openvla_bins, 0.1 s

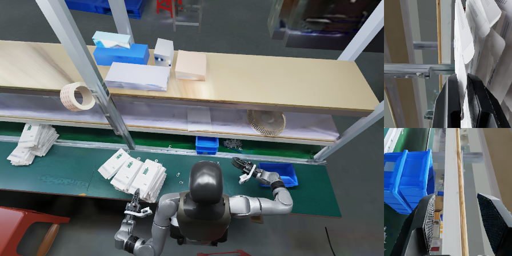R 216 168 1009, -83 -46 31, 0 -56 -83, 41. L -256 307 948, 15 -83 53, -1 54 84, 7. Camera 1125, 2 -55 -83

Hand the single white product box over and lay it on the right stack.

128 128 128 128 128 128 131 128 129 129 129 128 128 0
